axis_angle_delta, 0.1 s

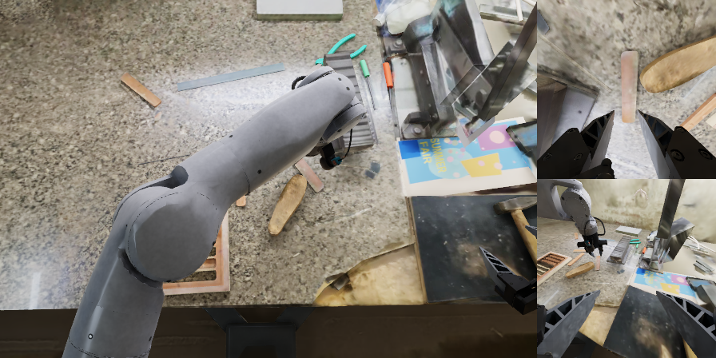R 248 -401 234, 76 28 -58, 36 -93 1, 82. L 489 -116 39, 12 7 -99, -55 83 0, 34. Camera 159 -37 787, 34 -1 -94, -3 -100 0

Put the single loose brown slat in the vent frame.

left position: 0.1 0.5 -1.4; rotation: -0.06 -0.08 -0.99 0.6; gripper: 3.5
